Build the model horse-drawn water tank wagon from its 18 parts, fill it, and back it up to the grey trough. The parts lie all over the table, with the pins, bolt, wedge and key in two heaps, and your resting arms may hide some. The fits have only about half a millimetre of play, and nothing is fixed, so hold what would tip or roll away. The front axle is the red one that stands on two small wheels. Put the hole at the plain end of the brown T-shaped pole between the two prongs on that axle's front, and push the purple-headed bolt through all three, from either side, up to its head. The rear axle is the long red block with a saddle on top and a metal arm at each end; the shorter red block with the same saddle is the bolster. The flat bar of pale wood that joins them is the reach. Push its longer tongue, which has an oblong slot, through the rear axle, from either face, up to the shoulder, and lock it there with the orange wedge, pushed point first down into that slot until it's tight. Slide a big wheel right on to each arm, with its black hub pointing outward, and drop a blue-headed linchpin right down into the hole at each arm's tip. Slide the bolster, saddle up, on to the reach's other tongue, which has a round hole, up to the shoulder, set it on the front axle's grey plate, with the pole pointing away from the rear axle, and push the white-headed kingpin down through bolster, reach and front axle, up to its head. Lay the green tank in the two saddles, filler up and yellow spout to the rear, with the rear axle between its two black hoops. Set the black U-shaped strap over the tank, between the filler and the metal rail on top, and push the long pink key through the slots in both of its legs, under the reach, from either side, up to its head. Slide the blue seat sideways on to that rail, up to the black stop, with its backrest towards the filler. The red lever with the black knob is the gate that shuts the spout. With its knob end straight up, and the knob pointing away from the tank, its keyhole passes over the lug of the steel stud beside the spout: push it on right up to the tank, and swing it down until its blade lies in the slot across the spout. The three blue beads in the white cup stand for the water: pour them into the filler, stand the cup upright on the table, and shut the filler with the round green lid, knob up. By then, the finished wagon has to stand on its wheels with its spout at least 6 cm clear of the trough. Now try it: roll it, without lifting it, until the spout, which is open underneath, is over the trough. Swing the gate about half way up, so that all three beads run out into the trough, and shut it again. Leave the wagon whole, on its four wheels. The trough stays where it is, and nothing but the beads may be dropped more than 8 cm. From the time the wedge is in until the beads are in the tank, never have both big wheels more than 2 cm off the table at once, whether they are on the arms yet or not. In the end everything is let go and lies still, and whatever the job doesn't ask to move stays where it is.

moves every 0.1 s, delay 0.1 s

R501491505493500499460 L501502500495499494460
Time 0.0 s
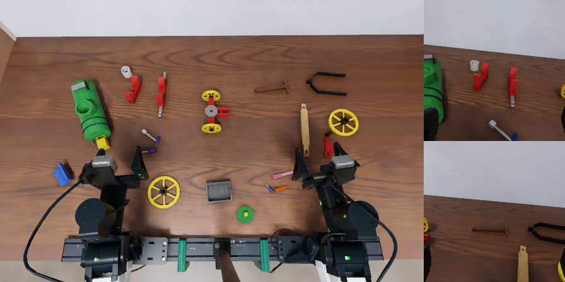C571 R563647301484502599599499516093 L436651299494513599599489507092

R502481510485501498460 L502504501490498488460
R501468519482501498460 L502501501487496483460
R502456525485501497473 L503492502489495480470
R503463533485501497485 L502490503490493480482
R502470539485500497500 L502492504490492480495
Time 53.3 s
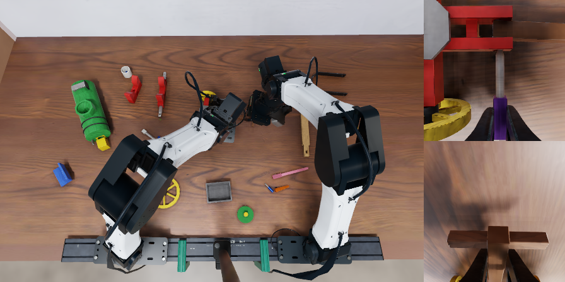C571 R525690339468594508483502402011 L500689328505593537600499490009

L499499505
L499498505
L499498504
L499498504
L499498504
L499498504
L499498503
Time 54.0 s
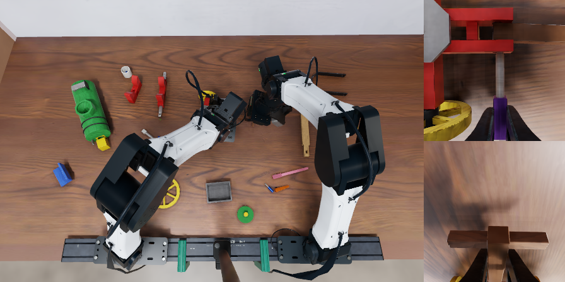C571 R525690339468594508483503402011 L500689328504593537600499490009

L499498503
L500499502
L500499502
hold
hold
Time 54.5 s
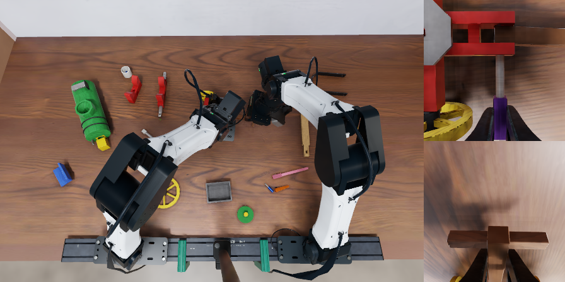C571 R525690339468594508483502402011 L500688329505593537600498490009

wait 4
R500499500
R500499501500498500490
R499498502500497500490
R499497504500496500490
R499498503500497500490
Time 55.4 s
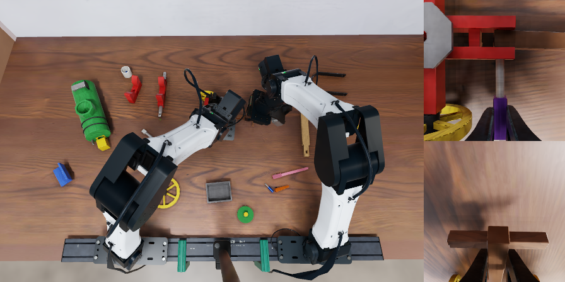C571 R525689340468594507484502401011 L500688329505593537600498490009

R499499503
hold
hold
hold
hold
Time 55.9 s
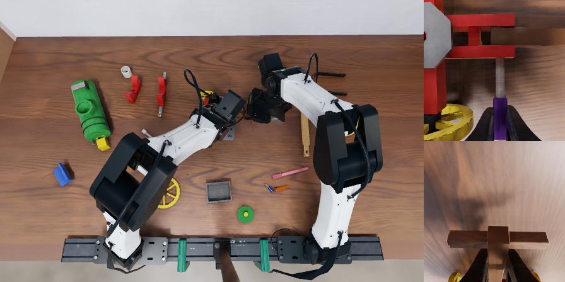C571 R525689340468594507485502401011 L500688329505593537600498490009

L500500500
L500500501
hold
hold
hold
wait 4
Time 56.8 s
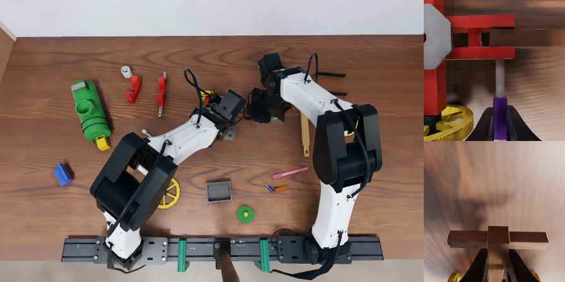C571 R525689340468594506486502401011 L500688329505593537600498490009

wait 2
L499500501
L500500501
L500500502
hold
L500501502
L500500502
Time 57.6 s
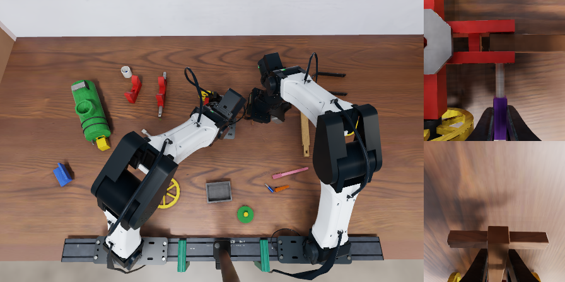C571 R525689340468594506486502401011 L500688330505593538600498491009

L500500502
hold
L500500501
hold
hold
hold
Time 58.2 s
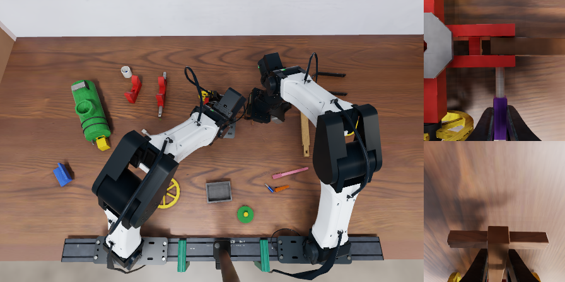C571 R525689340468594506486502401011 L500688331505593537600498491009

hold
L500500502
L500500503500500498492
L501499503
L501499504500499497492
L501499505
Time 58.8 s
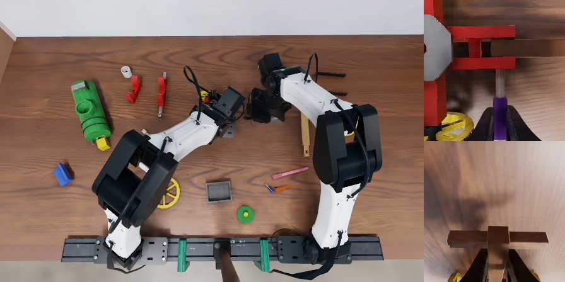C571 R525689340468594506486502401011 L500688331506593537600497490009

L501499506
L501499507
L501499506
L501499506
L501499507
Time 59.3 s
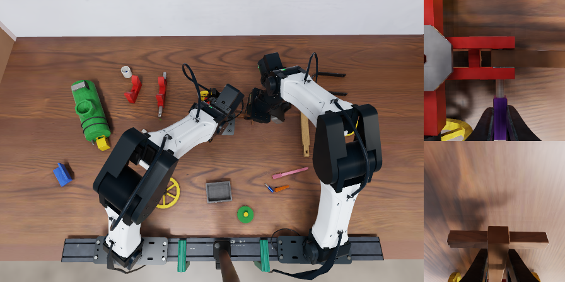C571 R524689340467594506486502401011 L500688333507593537600496491009

L501499507
L501499507
L501499506
L501499506
L501499504
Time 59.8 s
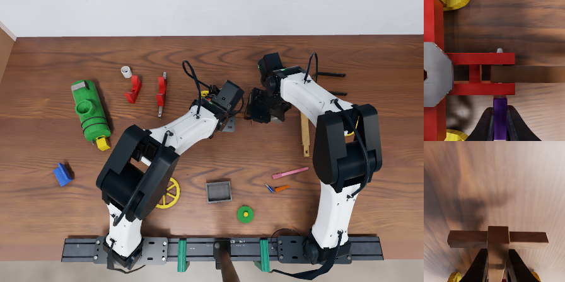C571 R524689340467594506486502401011 L500688336507593537600496492009

L501499503
L501499502
L500500501
L500499501
L500500501
R501500499500499500530 L500500501501500500514
